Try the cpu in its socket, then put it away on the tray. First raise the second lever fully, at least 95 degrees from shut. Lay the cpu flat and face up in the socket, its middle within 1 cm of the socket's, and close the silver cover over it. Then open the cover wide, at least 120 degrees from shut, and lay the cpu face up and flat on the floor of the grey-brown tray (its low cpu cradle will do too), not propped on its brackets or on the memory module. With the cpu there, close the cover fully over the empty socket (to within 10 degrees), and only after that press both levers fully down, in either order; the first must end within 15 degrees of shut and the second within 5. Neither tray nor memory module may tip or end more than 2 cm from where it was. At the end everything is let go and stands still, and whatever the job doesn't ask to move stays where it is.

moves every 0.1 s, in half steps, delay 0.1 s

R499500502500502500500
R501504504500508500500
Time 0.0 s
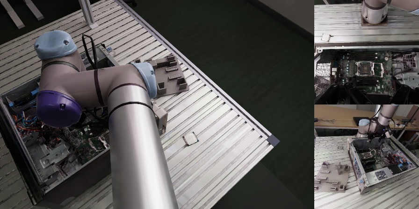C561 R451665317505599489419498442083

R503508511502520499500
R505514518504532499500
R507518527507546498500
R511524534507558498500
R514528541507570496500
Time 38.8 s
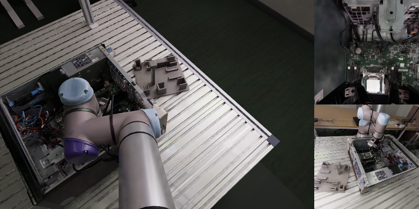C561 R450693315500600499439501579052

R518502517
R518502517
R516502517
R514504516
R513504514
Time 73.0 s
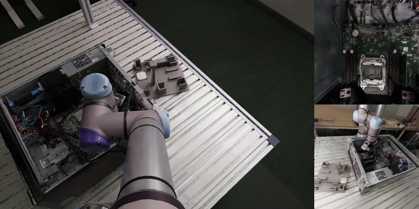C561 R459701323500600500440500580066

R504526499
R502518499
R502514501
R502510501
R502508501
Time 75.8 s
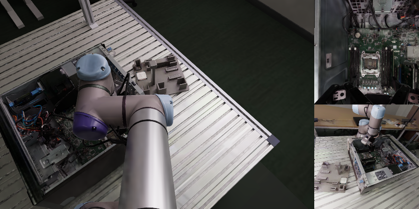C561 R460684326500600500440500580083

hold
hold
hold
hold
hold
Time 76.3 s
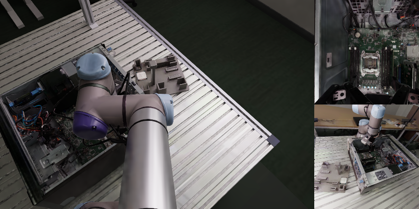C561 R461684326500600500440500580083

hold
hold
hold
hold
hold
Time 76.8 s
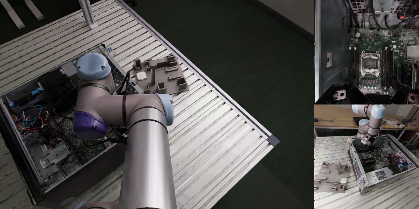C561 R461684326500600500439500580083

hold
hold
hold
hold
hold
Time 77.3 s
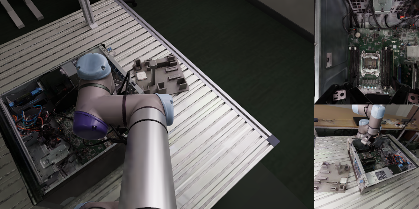C561 R461684326500600500439500580083

done
